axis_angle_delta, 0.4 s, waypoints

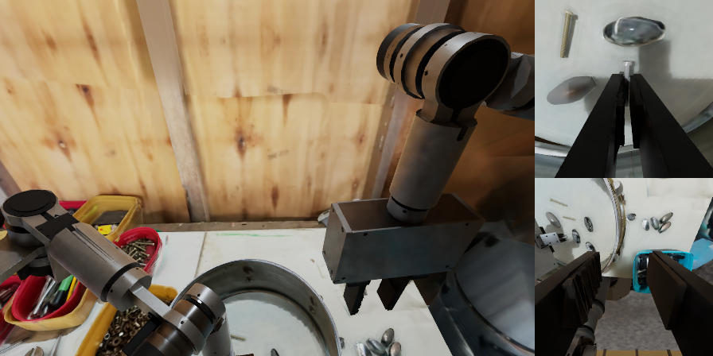R 449 -136 300, 1 1 -100, 12 -99 -1, 41. L 420 80 43, 0 0 -100, -95 -30 0, 5. Base. Camera 253 2 638, 82 1 -57, 0 -100 -1

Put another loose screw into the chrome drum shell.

right position: 0.0 0.0 0.0; gripper: 4.1
left position: 0.2 0.2 -1.6; rotation: 0.10 -0.07 0.99 0.2; gripper: 1.9
base: 0.0 0.0 0.0
